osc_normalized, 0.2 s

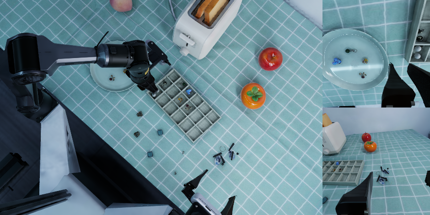R 172 -299 125, 93 0 -37, -4 -100 -7, 100. L 268 86 63, -2 2 -100, -11 -99 -2, 30. Camera 113 -146 1030, 14 13 -98, 66 -75 -1

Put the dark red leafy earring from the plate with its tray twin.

[0.000, 0.000, 0.000, 0.000, 0.000, 0.000, -1.00, -0.163, 0.233, -0.021, -0.002, -0.001, 0.274, 0.32]
